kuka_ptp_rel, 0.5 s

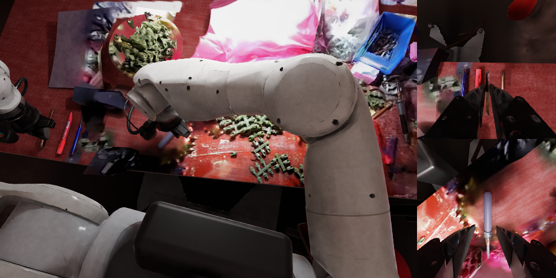R joints 11 -108 -33 -79 33 20 54, 290 171 69, -1 0 -100, 45 90 0, 40. L joints 107 27 -50 -95 73 -47 13, 167 530 63, -23 -3 -97, -11 99 0, 6. Camera 95 13 810, 24 6 -97, 25 -97 0

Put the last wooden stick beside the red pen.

R: PTP_REL {A1 -2.17, A2 0.30, A3 1.54, A4 1.10, A5 -3.41, A6 0.17, A7 1.93}
R: GRIP(38.5)
L: PTP_REL {A1 1.16, A2 -0.08, A3 -0.45, A4 1.11, A5 1.47, A6 0.33, A7 2.00}
L: GRIP(0.0)
